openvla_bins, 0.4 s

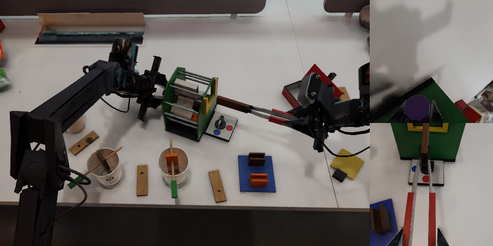R 241 -8 715, -73 8 67, 38 -77 51, 26. L -44 -81 874, 63 12 77, 30 -95 -9, 18. Camera 711, -4 -57 -82

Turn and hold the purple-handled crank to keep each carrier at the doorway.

159 154 126 125 109 96 37 128 128 128 128 128 128 27
